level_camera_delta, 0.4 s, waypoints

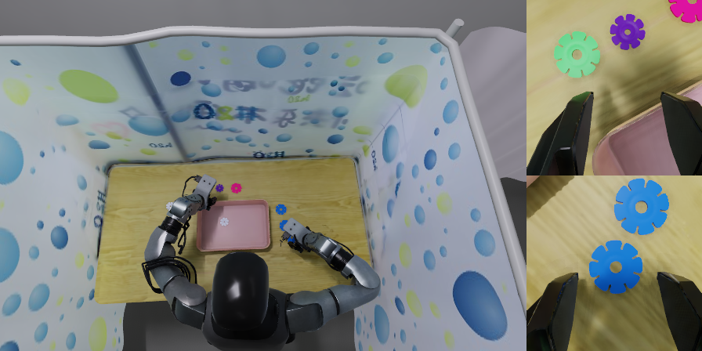R 132 1100 183, -32 91 26, 64 0 77, 50. L -178 1076 325, 21 88 43, 89 1 -46, 42. Camera 1134, 2 93 36, 100 -2 0

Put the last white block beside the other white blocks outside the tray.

R500500500500500500500 L553495416501524499499
